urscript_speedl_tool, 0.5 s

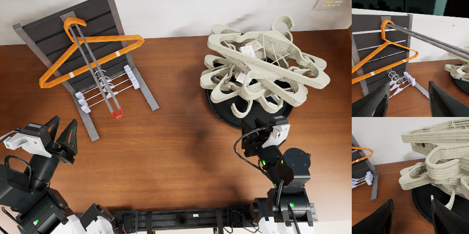R 213 668 242, -29 24 93, 94 26 23, 46. L -278 557 204, 23 11 97, 97 -10 -22, 47. Camera 900, -1 93 36, 100 1 0

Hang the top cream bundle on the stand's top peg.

speedl(in_tool([0.064, 0.032, -0.011, -0.29, -0.08, 0.62]), a=5) # right
rq_move(132) # right
speedl(in_tool([0.049, -0.006, -0.026, -0.08, 0.02, -0.04]), a=5) # left
rq_move(130) # left
